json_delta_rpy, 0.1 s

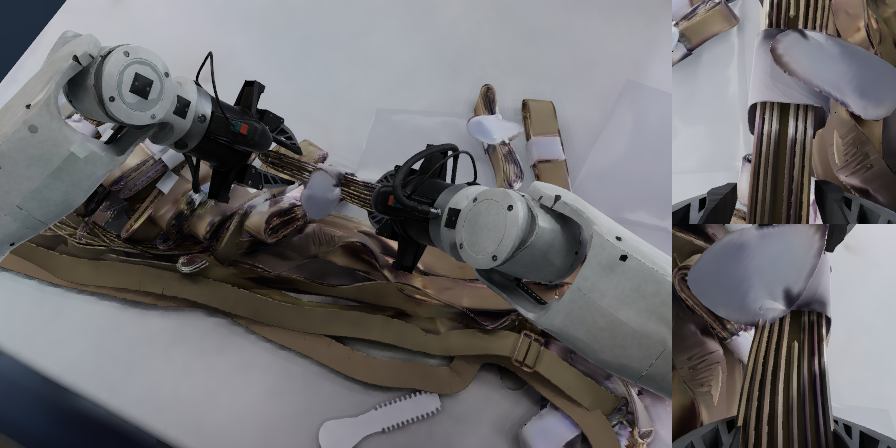R 468 -48 185, 39 54 -75, 92 -14 37, 28. L 498 77 186, 10 -63 -77, -95 16 -26, 35. Camera 154 -36 924, 35 5 -94, 14 -99 0

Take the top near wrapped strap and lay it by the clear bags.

{"right": {"position": {"x": 6.0, "y": -8.1, "z": -1.5}, "rotation": {"roll": 0.8, "pitch": 0.2, "yaw": -2.9}, "grip": 0.00}, "left": {"position": {"x": -1.8, "y": 12.2, "z": 6.4}, "rotation": {"roll": -0.8, "pitch": 0.9, "yaw": 1.9}, "grip": 0.45}}
